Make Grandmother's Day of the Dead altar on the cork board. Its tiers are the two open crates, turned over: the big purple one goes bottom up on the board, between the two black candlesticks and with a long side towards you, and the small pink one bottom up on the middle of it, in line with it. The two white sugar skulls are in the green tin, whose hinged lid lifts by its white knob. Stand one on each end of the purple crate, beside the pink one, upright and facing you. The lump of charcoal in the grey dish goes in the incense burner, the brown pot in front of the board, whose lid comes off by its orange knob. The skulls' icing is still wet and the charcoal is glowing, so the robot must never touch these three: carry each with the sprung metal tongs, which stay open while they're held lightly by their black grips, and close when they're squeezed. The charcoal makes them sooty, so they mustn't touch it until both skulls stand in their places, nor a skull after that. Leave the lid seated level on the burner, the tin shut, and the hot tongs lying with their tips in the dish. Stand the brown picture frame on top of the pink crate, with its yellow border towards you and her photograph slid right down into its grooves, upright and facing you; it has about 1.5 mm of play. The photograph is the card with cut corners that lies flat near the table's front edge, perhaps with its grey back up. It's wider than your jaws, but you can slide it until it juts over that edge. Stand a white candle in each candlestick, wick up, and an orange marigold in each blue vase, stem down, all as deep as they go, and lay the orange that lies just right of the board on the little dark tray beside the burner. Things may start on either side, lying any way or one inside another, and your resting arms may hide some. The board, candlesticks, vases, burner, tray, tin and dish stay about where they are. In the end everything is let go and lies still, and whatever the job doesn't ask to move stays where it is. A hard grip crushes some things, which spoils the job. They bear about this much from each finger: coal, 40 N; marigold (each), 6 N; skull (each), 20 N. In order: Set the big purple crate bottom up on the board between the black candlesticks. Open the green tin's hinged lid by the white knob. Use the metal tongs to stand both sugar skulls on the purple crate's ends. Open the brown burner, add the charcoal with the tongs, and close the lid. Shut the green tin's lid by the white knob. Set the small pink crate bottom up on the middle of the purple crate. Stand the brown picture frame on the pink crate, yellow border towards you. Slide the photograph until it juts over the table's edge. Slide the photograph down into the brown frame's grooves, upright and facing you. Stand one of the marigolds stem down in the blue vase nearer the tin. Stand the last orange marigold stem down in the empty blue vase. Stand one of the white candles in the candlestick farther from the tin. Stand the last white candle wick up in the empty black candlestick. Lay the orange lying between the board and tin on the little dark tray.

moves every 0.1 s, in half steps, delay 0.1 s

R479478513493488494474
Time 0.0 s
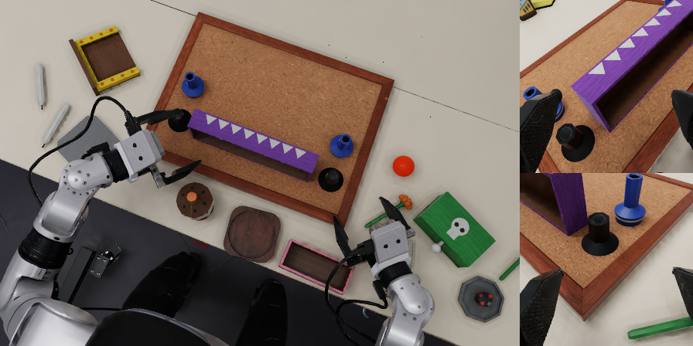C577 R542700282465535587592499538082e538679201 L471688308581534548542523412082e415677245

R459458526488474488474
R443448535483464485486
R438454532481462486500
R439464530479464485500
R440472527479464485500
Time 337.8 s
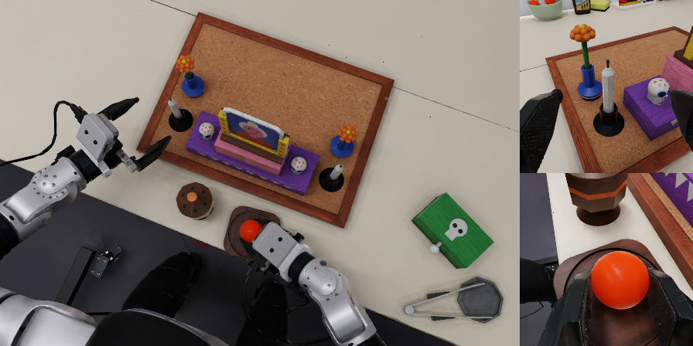C577 R495704273430549552560499580036e546672207 L457684315571522567569500427081e401651250

R503504497
R503504497
R501502497
hold
hold
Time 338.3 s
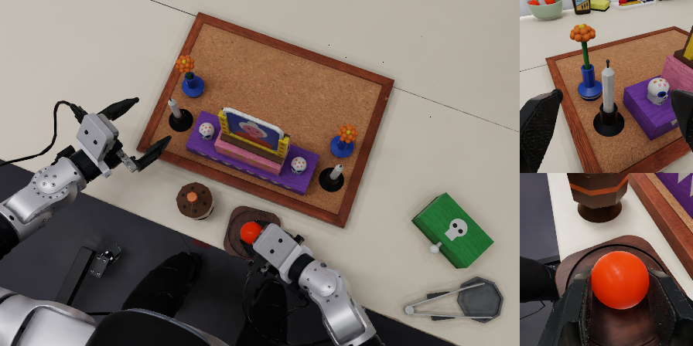C577 R495705272430550552560500580036e546672207 L457684315571522567569500427081e401651250

R500500500500500500526
R500500500500500500526
R500500500500500500517
hold
hold
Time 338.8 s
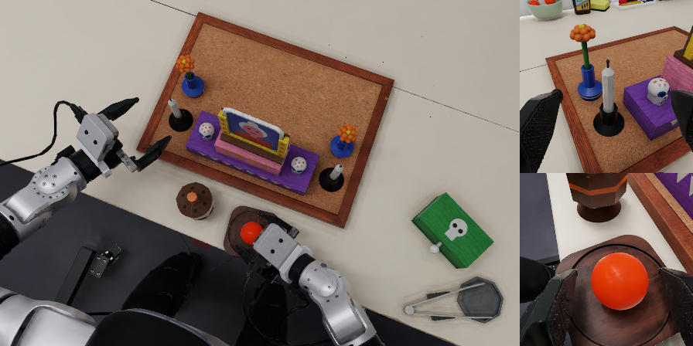C577 R495705272431549552560500580061e546672206 L457684315571522567569500427081e401651250

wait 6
R522486484
R544470471500504500500
R534470477
R534466488507508506500
R549468488509516507500
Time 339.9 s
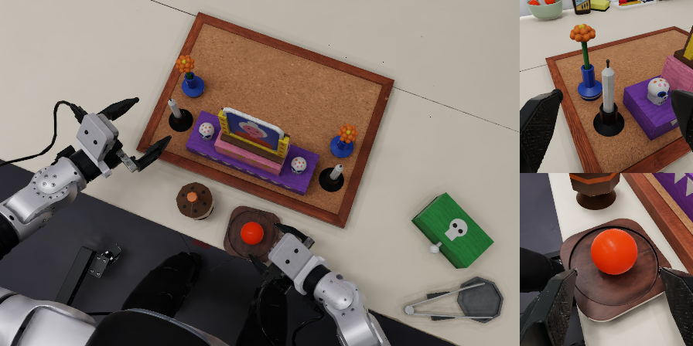C577 R502703268432550554563501578061e549667200 L457684315571522567569500427081e401651250

R571468488511526506500
R574462500518532506500
R578462506520538507500
R584466508520542507500
R588470509518544508500
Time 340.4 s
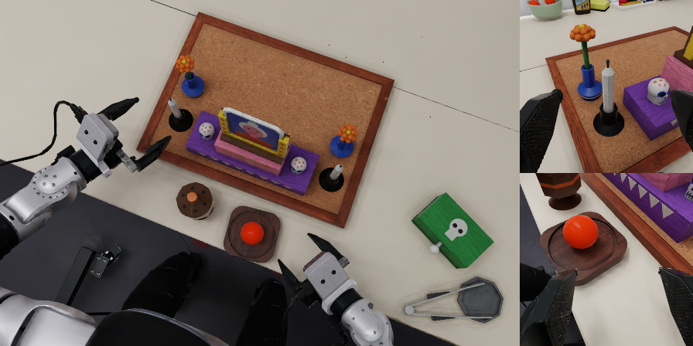C577 R516698265444543571578499562061e549660189 L457684315571522567569500427081e401651250

R590470508518542506500
R591472505518544506500
R593472505517544504500
R562480504512530504500
R557484502512526502500
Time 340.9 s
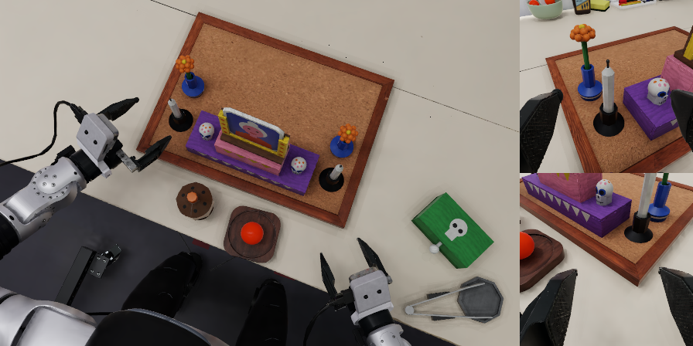C577 R534693265468532589594498535061e546658181 L457684315571522567569500427081e401651250

R556486500510526502500
R558488498510528502500
R539490499505518502500
R534492499505514502500
R533494497503514501500
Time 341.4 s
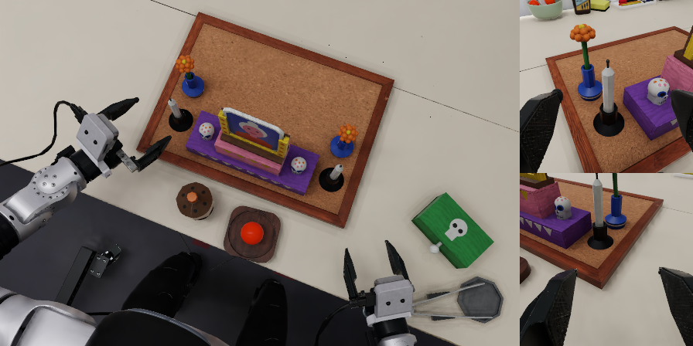C577 R544690265482525595598499519061e544658179 L457684315571522567569500427081e401651250

R533496497504516500500
R529496497503514501500e491508493
R525496498503512501500
R524498496500510500500
R523500497500510500500
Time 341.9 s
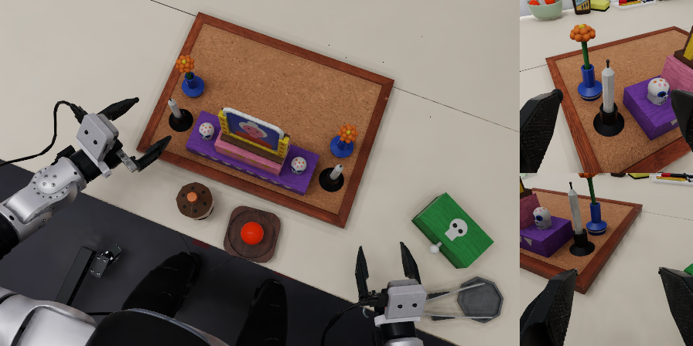C577 R549688265491521597600500509061e543660178 L457684314571522567569500427081e401651250

R524500496501510502500
R518502497500508500500
R514502496
R507500497
R506502498
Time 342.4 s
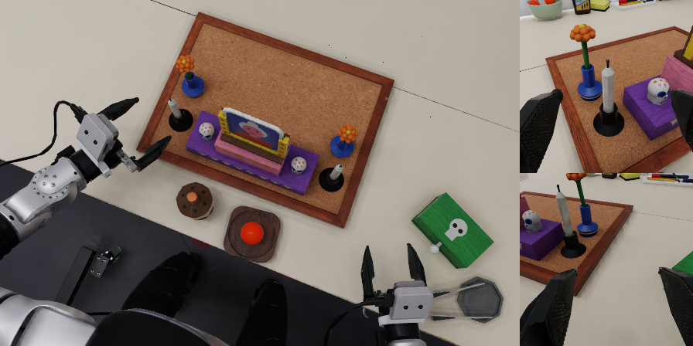C577 R551688265494520598600501506061e542660178 L457684314571522567569500427081e401651250

R506502498
R506500498
R504500498
hold
hold
hold
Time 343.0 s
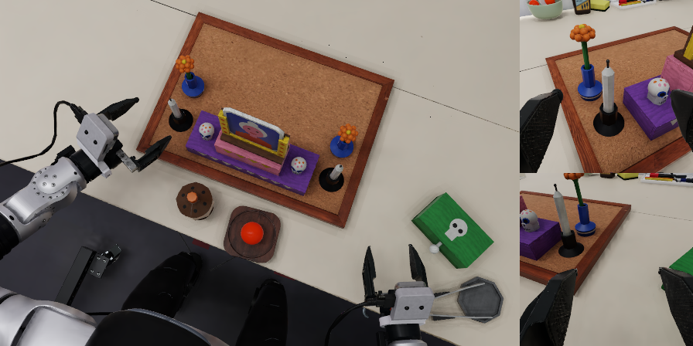C577 R552688264495521598600500505061e542660178 L457684314571522567569500427081e401651250

hold
hold
hold
hold
hold
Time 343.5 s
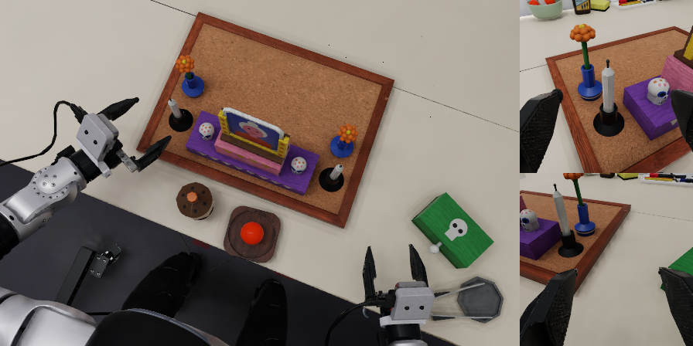C577 R552688264495521598600500505061e542660178 L457684314571522567569500427081e401651250

hold
hold
hold
hold
hold
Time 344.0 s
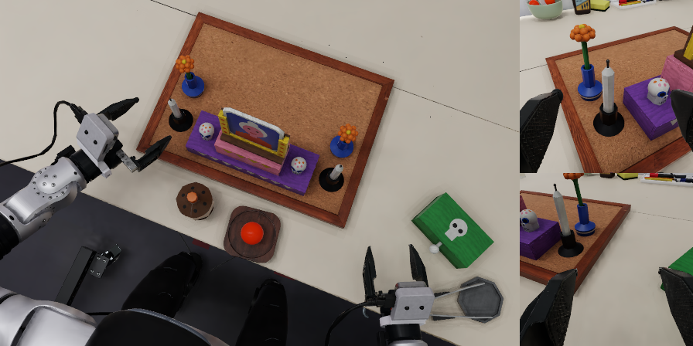C577 R552688264495521598600500505061e542660178 L457684314571522567569500427081e401651250

done
